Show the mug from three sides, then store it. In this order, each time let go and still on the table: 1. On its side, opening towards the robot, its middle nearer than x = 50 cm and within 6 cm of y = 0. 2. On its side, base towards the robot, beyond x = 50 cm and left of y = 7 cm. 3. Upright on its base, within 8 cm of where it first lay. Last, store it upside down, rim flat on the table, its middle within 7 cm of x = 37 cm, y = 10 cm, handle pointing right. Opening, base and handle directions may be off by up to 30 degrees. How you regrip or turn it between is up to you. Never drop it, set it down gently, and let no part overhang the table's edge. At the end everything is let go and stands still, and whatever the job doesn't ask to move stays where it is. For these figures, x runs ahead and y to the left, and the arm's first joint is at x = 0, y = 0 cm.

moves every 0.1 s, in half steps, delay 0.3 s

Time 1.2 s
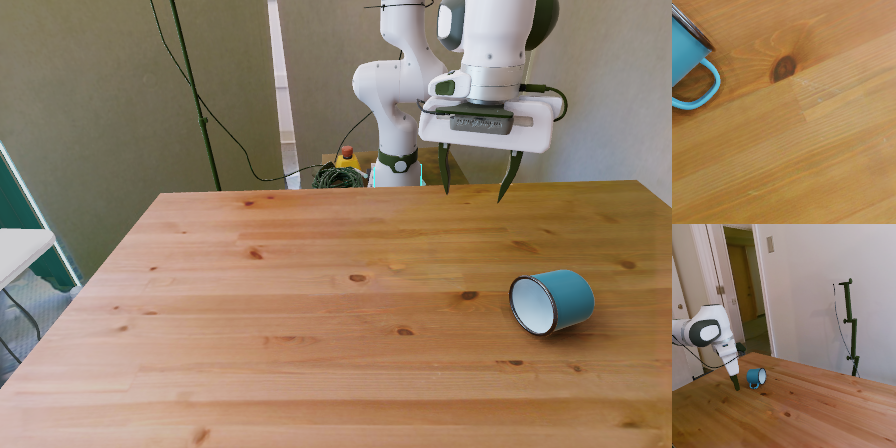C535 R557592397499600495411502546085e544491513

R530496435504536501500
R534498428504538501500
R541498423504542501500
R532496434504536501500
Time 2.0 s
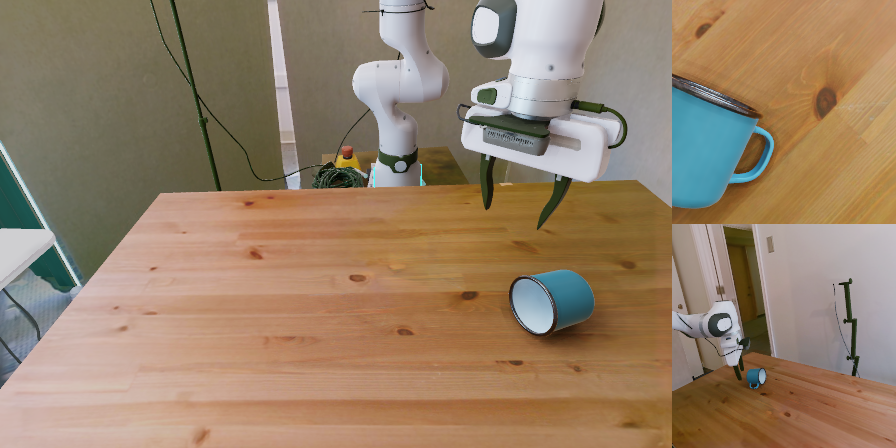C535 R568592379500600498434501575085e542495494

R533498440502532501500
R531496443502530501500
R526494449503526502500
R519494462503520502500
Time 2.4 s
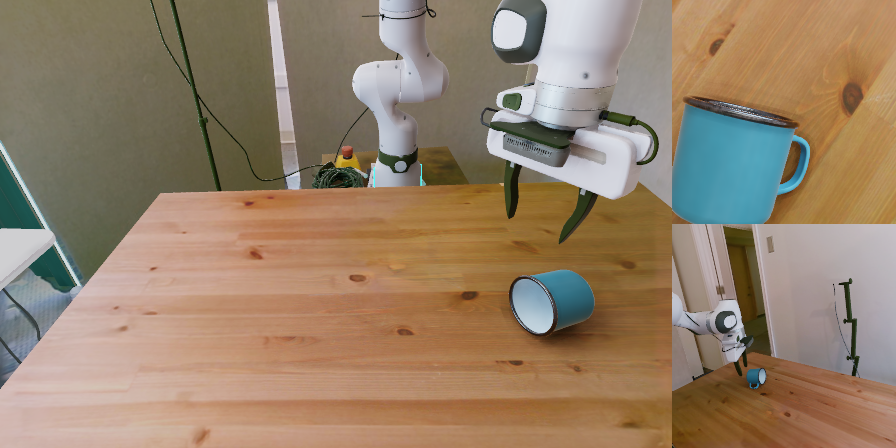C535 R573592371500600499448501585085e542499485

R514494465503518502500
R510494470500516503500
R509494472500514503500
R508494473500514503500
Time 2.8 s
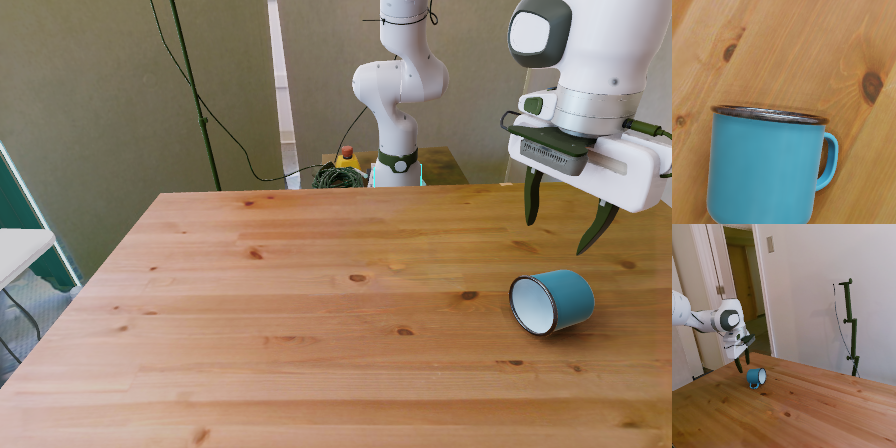C535 R578592366501600500458501591085e543502479

R508494476500514503500
R508496476502514504500
R506496479502510504500
R502496484502508504500
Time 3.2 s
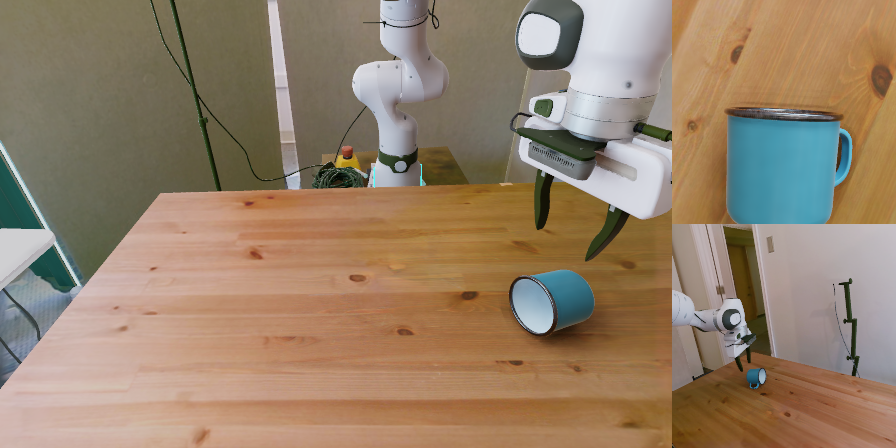C535 R579592363502600500464501593085e543504476

R500494487500506503500
R496494489
R496494492
R495494494
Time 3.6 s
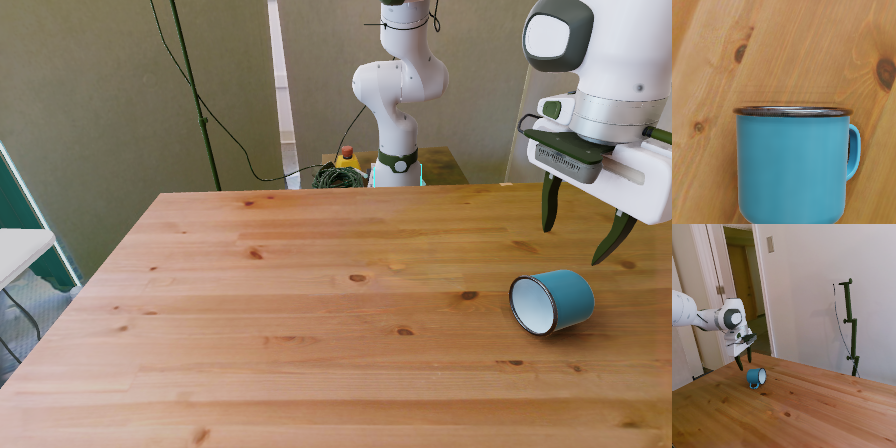C535 R581593361502600500467500594085e544506474

R496494495
R500496497
hold
hold
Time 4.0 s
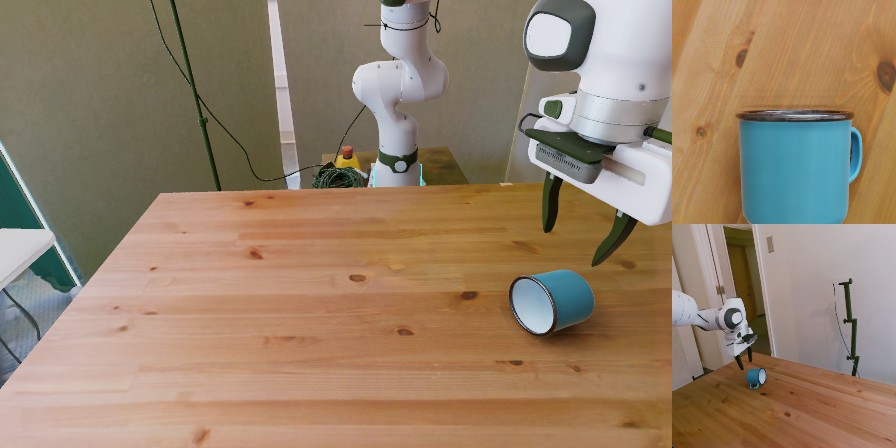C535 R580592360501600500468500595085e544506473

hold
hold
hold
hold
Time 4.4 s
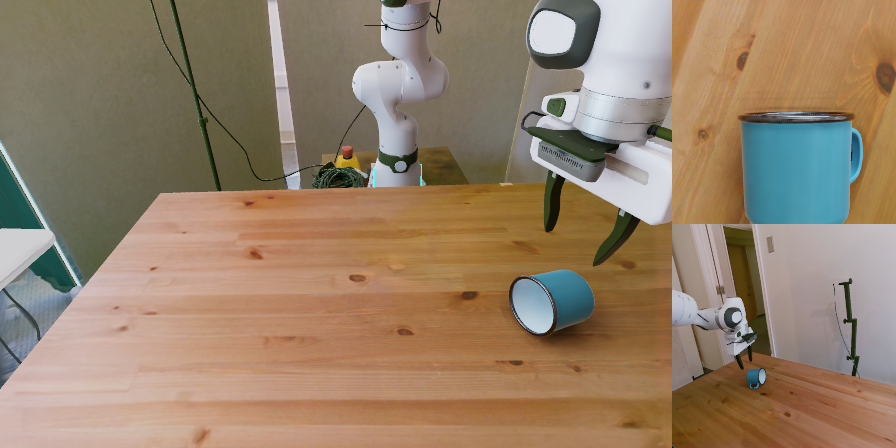C535 R580592360500600500469500595085e544507472

hold
R494500481
R492502461500498500500
R493532460
R497562465
R500576477
R503578482
R505566484
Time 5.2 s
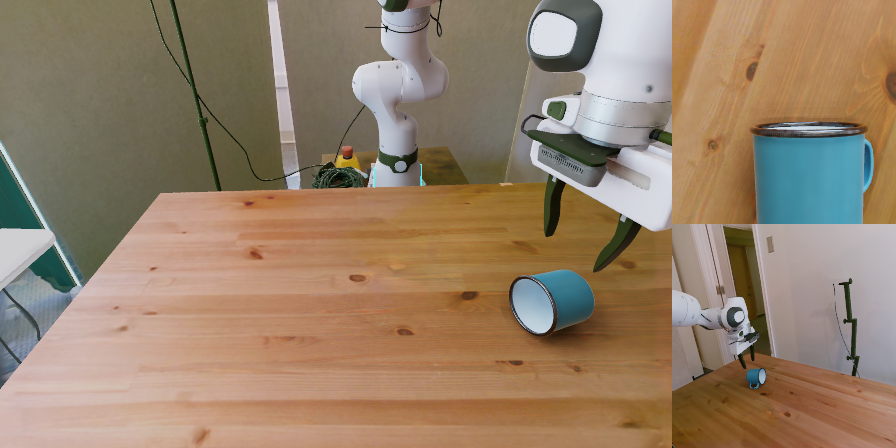C535 R579593356500600500470499595085e544509470

R504552488496496499500
R503542492496496499500
R502532497496496499500
R501524498494498498500
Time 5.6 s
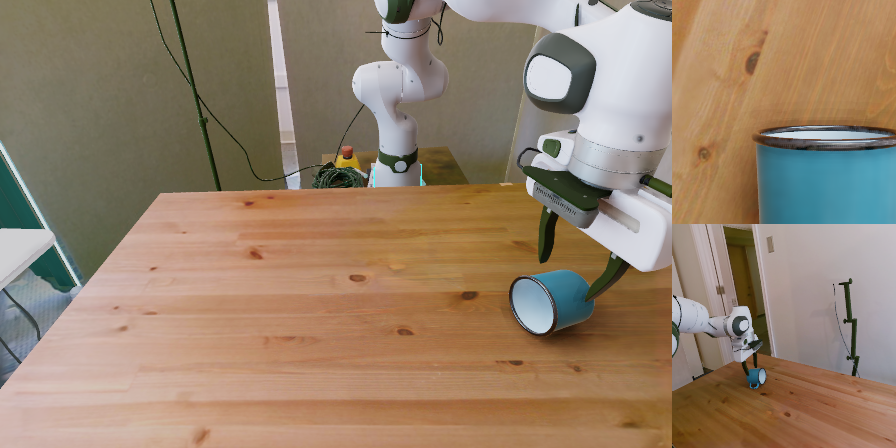C535 R579604354500600503469497595085e544513465

R500522500494498498500
R500520500
R500522500
R500524500
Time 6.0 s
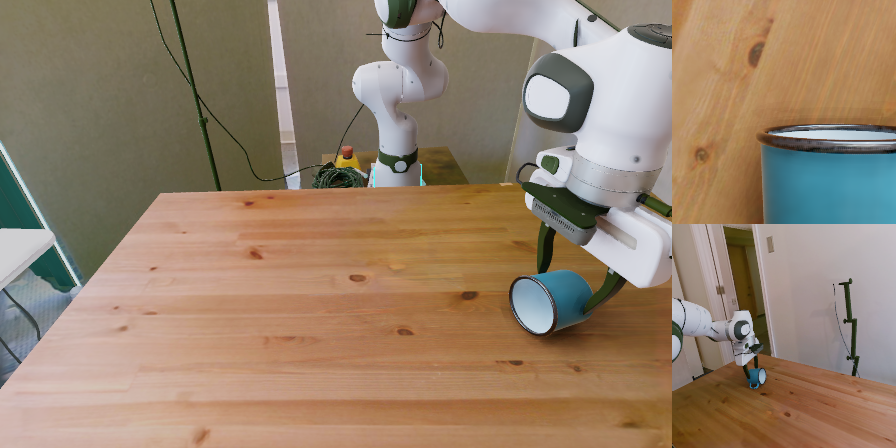C535 R579609354500600503469497595085e544515464

R500522500
R498516499
R500510500
R500506500
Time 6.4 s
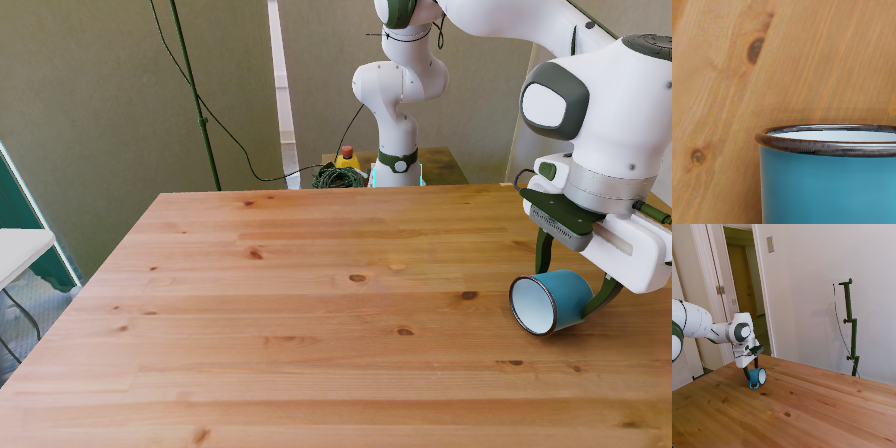C535 R579611354500600502469498595085e544515463

R500504500
R500504500
hold
R498500503
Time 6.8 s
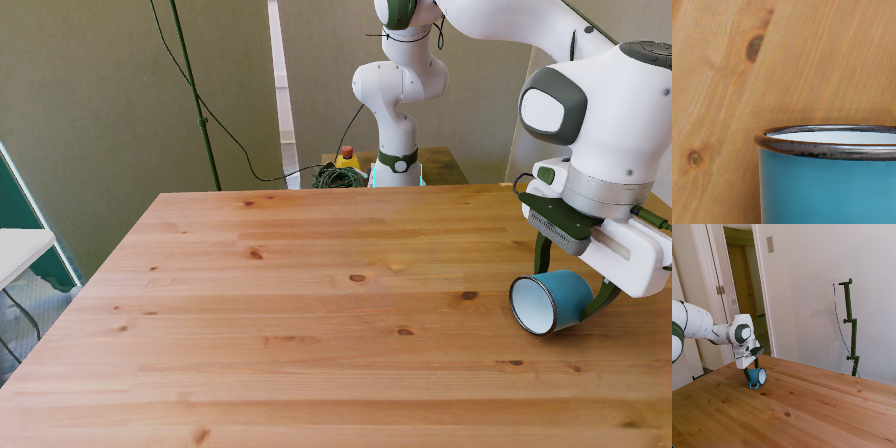C535 R579613354500600502469498595085e544515463

R496496505
R496492505
R496492505
R498494503
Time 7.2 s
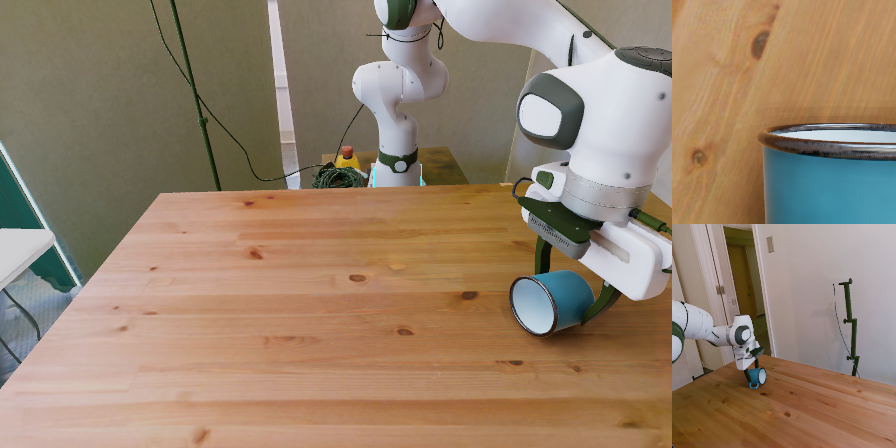C535 R580614353500600500468500595085e544515463

R498496503
hold
hold
hold
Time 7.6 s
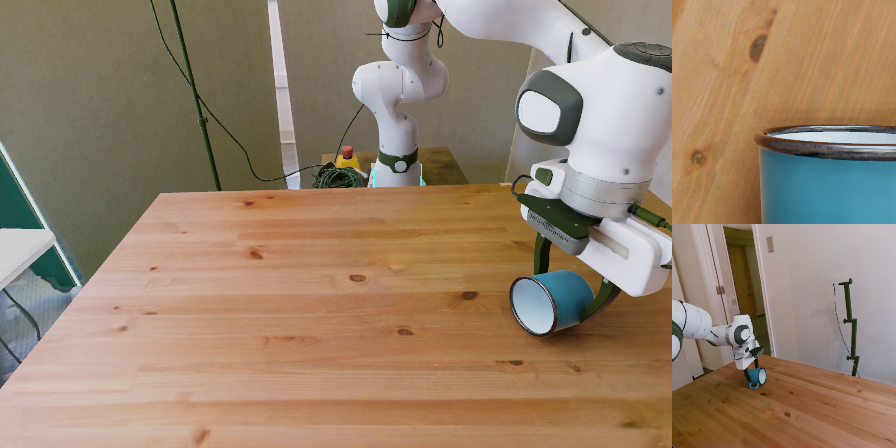C535 R579613354500600500468500595085e544514464

hold
R500502500500500500492
R500502500500500500492
R500502500500500500485
R500502500500500500492
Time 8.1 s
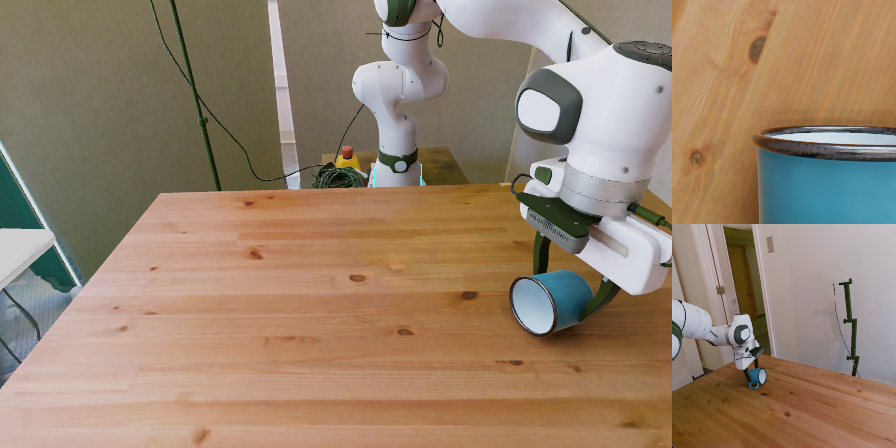C535 R579613354500600500468500595083e544514464

R500502500500500500492
R494486511500494500492
R487470520500488500490
R472462544500478500490
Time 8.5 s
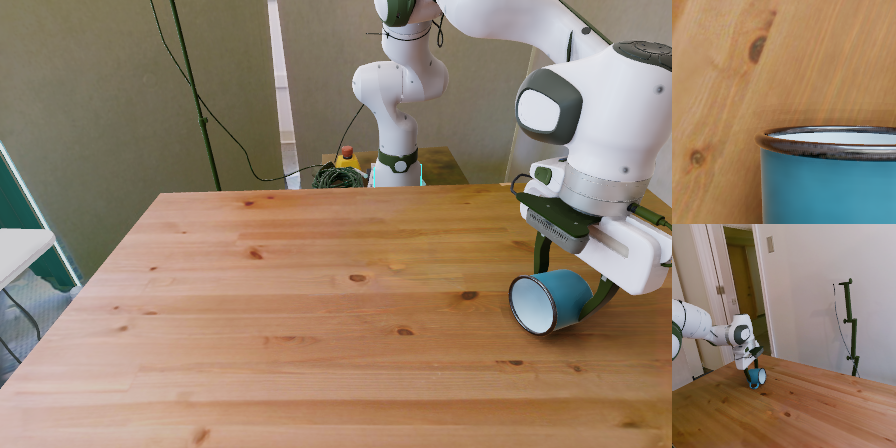C535 R579613354500600500468500595081e544514464

R459456564500470500490
R457454573501470498490
R457460583500468497490
R458466589498466496490
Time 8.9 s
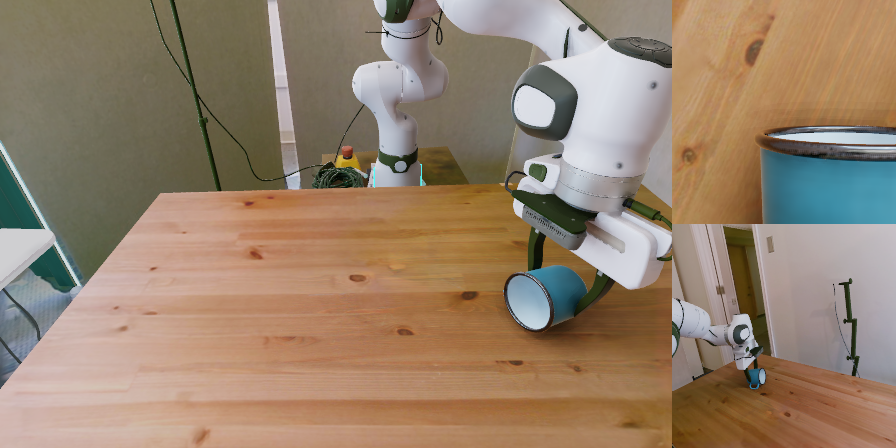C535 R577612356499600500461499592081e544512467

R457472593498466496490
R455476596498466496490
R453476595498464496490
R454478593498464496490
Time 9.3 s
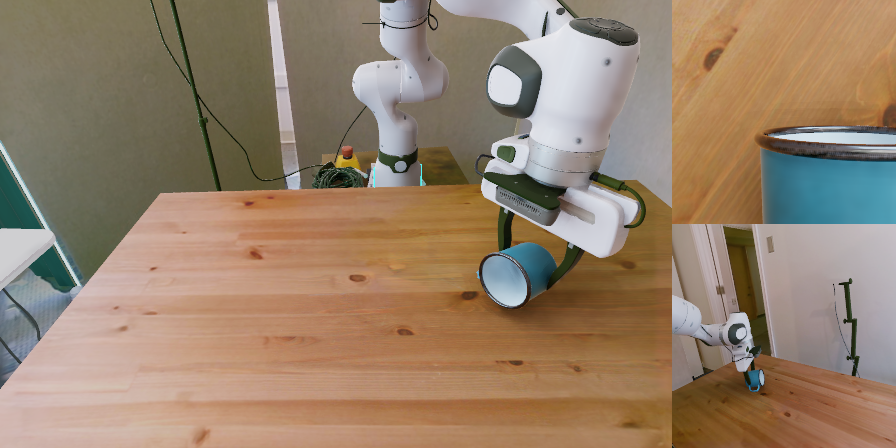C535 R569608366498600501446498584081e541504476

R456478592498464496490
R457478590497464498490
R458480589495466496490
R456480587495464496490
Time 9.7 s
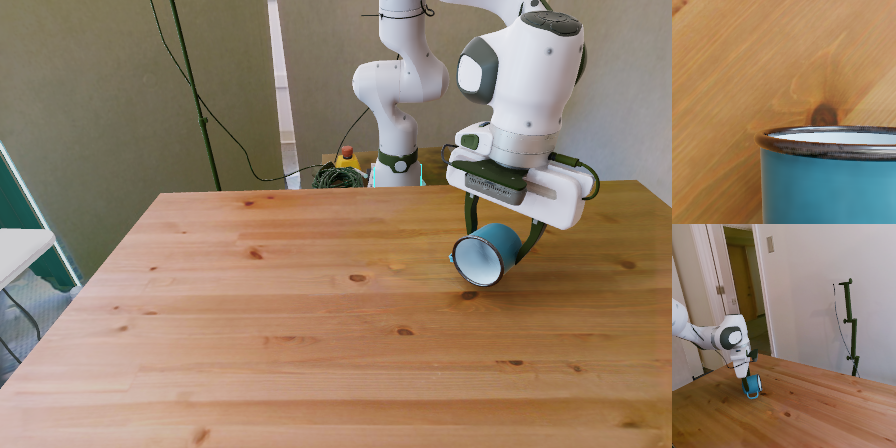C535 R560607380498600502431498573081e540498488

R455480586495462496490
R460478573495464496490
R467478560494460498490
R473478549494456498490
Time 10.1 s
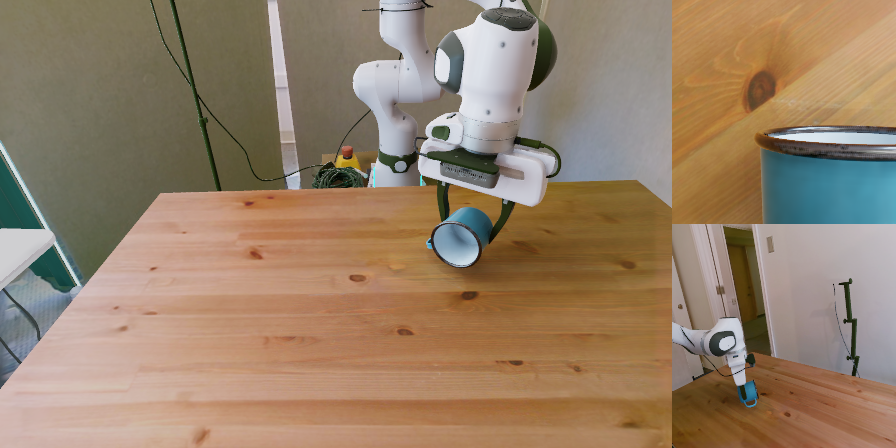C535 R553607393499600503419498559081e541493500

R487480530494466498490
R498482513495446496490
R507482498495424496490
R510482490496392495490
